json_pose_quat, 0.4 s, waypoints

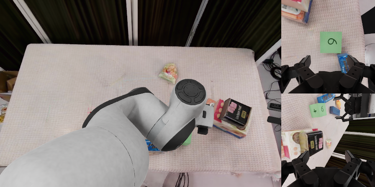R 382 -438 234, 36 76 -53, 23 48 85, 85. L 346 -148 133, -2 -12 -99, -99 16 0, 85. Camera 180 2 852, 38 -1 -93, 4 -100 2
{"right": {"position": [0.382, -0.438, 0.234], "rotation": [0.107, 0.194, 0.854, 0.470], "gripper": 0.085}, "left": {"position": [0.346, -0.148, 0.133], "rotation": [0.043, 0.646, -0.761, 0.039], "gripper": 0.085}}

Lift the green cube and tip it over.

{"right": {"position": [0.382, -0.441, 0.248], "rotation": [0.102, 0.189, 0.854, 0.474]}, "left": {"position": [0.336, -0.174, 0.123], "rotation": [0.012, 0.645, -0.764, 0.014]}}
